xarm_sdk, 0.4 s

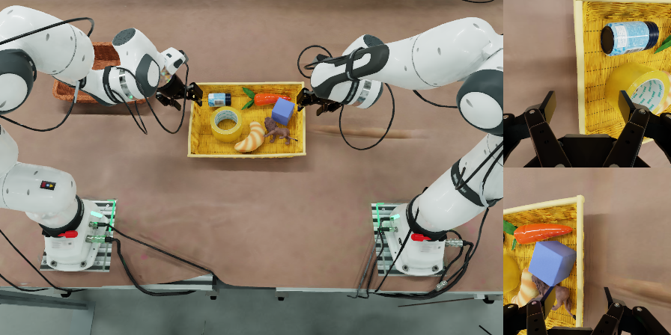R 361 -205 93, 2 35 -94, -4 -94 -35, 68. L 382 190 85, -1 -35 -94, -2 -93 35, 78. Camera -290 -24 1185, 38 1 -93, 1 -100 0
right.set_servo_cartesian([360.9, -204.7, 92.9, -159.4, -0.5, -2.4])
right.set_gripper_position(651)
left.set_servo_cartesian([381.7, 190.3, 84.7, 159.2, 0.2, -1.4])
left.set_gripper_position(755)

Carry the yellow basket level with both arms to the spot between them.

right.set_servo_cartesian([345.7, -222.6, 121.0, -160.1, -0.1, -2.4])
right.set_gripper_position(850)
left.set_servo_cartesian([370.5, 208.6, 115.0, 160.2, -0.2, -1.4])
left.set_gripper_position(848)
